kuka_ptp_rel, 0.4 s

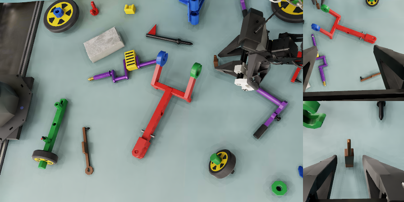R joints -33 14 71 -25 -58 1, 119 -157 29, 16 87 -47, 98 -17 2, 30. L joints 3 -47 23 -5 62 4, -2 207 393, 0 -77 -64, -100 1 -1, 67. Camera -244 -205 707, 34 29 -89, 10 -96 -27

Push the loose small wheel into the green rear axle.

R: PTP_REL {A1 0.88, A2 1.53, A3 -1.20, A4 1.00, A5 -0.27, A6 -0.24}
R: GRIP(28.5)
